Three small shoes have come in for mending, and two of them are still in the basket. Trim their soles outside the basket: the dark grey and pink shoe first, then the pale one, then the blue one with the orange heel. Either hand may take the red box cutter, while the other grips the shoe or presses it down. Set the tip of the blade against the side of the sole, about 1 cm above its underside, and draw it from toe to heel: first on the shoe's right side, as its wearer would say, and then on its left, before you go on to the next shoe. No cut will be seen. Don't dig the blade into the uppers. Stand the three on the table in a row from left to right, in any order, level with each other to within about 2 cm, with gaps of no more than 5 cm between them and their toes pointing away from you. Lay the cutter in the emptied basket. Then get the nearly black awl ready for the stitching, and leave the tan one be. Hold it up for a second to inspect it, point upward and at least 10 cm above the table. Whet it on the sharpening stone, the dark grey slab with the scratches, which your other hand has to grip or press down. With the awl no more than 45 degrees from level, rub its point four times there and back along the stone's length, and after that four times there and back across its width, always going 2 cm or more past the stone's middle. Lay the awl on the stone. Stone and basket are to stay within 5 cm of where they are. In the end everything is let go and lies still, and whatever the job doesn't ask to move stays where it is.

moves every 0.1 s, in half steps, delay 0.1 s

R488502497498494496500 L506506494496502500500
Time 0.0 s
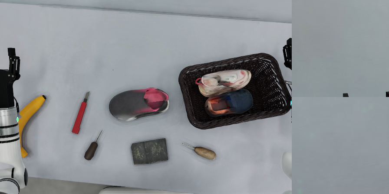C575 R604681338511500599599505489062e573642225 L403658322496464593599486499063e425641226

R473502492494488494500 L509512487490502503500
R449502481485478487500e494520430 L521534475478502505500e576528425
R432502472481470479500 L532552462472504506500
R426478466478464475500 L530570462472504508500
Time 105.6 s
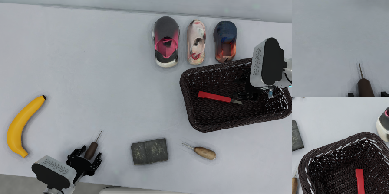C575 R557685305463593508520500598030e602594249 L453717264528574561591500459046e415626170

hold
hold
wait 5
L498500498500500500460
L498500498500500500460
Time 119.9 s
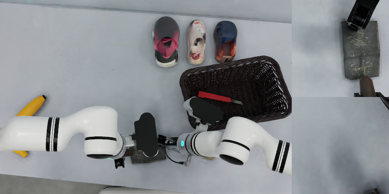C575 R505717269457590507584543467000e587622246 L478709262499600497513497401027e427610265

R506504498 L548498505
R506504498 L508500502
R506504498 L480498495500502502490
R506504498 L445500493
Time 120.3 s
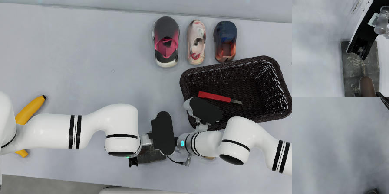C575 R505717269457590507584543467000e587622246 L484709262499600496511496401027e433610265

R506504498 L429500492
R506504498 L436500496
R506504498 L454500499
R506504498 L476500501
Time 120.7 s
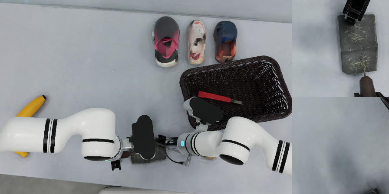C575 R505717269457590507584543467000e587622246 L473709260498600496511496401027e425609264

R506504498 L490500501
R506504498
R506504498
R506504498
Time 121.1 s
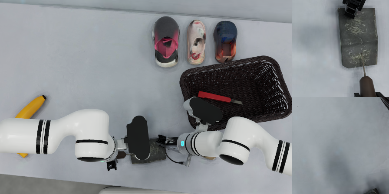C575 R505717269457590507584543467000e587622246 L471709260498600496512497401027e423609264

R506504498
R506504498
R506504498
R506504498
R506504498
R506504498
R506504498
R506504498
R506504498 L510500493500498502490
R506504498 L517500489500496504490
R506504498 L535502478
R506504498 L542502473
R506504498 L537500476
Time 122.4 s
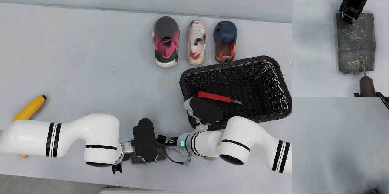C575 R505717269457590507584543467000e587622246 L475709257496600497515497401027e427610264

R506504498 L527500482
R506504498 L510500505500502502490
R506504498 L500500526
R506504498 L493500551
